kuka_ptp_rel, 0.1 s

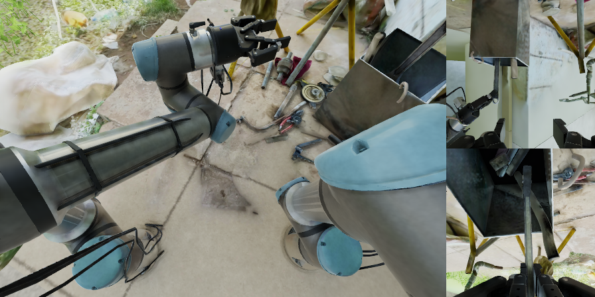R joints 23 -102 90 -83 -39 -95, 474 -543 497, 73 27 -63, -45 88 -14, 11. L joints 46 -79 110 -211 -118 0, 475 -141 475, 31 -95 0, 95 31 0, 62. Camera 64 11 736, 41 -4 -91, -4 -100 2

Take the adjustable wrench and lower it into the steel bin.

R: PTP_REL {A1 0.15, A2 -0.37, A3 1.69, A4 -1.61, A5 -0.20, A6 0.19}
R: GRIP(0.0)
L: GRIP(60.9)
